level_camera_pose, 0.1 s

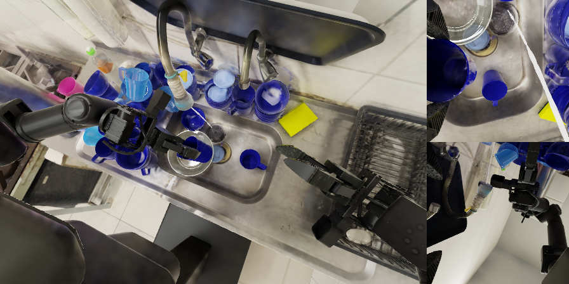R 54 402 93, -85 -23 47, 0 -89 -45, 95. L -169 645 148, 55 83 -8, 68 -50 -54, 81. Camera 866, -16 95 26, 99 16 0
R514601273415477547500411455095 L458661287555583492568450446081

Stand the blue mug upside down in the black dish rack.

R514601273415477547499411455094 L463653285566574492563439452066
